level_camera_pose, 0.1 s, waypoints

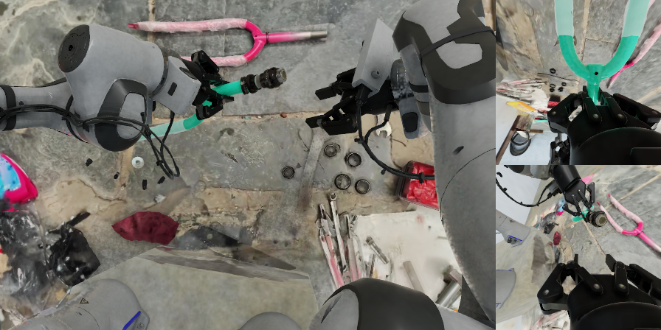R 64 729 158, -77 64 -6, 29 43 85, 69. L -119 773 206, 49 87 4, -9 0 100, 26. Camera 993, -9 99 7, 100 9 0
R516682290423564494529543585069 L470693302549587504491500600026

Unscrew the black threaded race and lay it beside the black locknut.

R514672302413549493535571561068 L470693302548587504492500600000
